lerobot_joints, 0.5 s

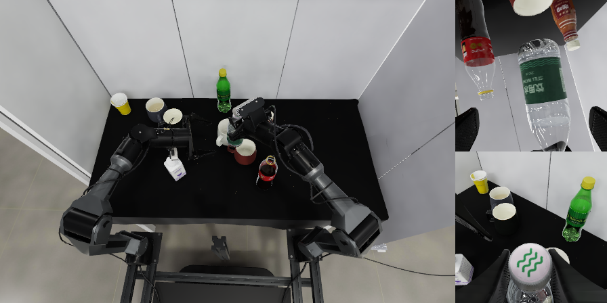R joints 38 80 -84 -1 40 2, 330 -53 347, 69 54 -48, 61 -79 -2, 29. L joints -20 80 -70 -65 56 -82, 299 37 280, 24 -87 -42, 96 15 24, 92. Camera -120 -35 977, 47 2 -88, -1 -100 -2
{"right_j1.pos": 37.6, "right_j2.pos": 79.5, "right_j3.pos": -84.5, "right_j4.pos": -1.3, "right_j5.pos": 40.4, "right_j6.pos": 2.4, "right_grip.pos": 30, "left_j1.pos": -19.8, "left_j2.pos": 80.3, "left_j3.pos": -70.0, "left_j4.pos": -65.3, "left_j5.pos": 56.4, "left_j6.pos": -81.6, "left_grip.pos": 93}

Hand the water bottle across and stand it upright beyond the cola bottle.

{"right_j1.pos": 30.3, "right_j2.pos": 73.9, "right_j3.pos": -78.5, "right_j4.pos": -1.1, "right_j5.pos": 38.5, "right_j6.pos": 0.9, "right_grip.pos": 0, "left_j1.pos": -22.9, "left_j2.pos": 81.0, "left_j3.pos": -71.6, "left_j4.pos": -55.5, "left_j5.pos": 48.9, "left_j6.pos": -70.5, "left_grip.pos": 93}
